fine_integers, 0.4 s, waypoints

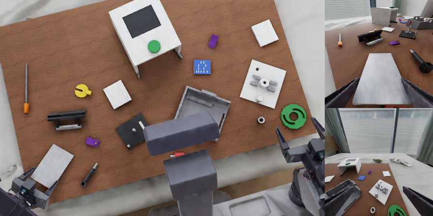R 146 -339 263, 91 -1 -42, -1 -100 0, 95. L 215 398 59, 49 -51 -70, -71 -70 1, 78. Camera 136 39 1342, 15 -4 -99, -28 -96 0
14636,-33880,26286,26481,-130,16866,9460,21543,39820,5918,24413,-10177,10128,7793

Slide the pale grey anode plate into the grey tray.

16614,-33810,26948,27812,779,13887,9460,21627,39460,8411,24840,-8911,8886,3733
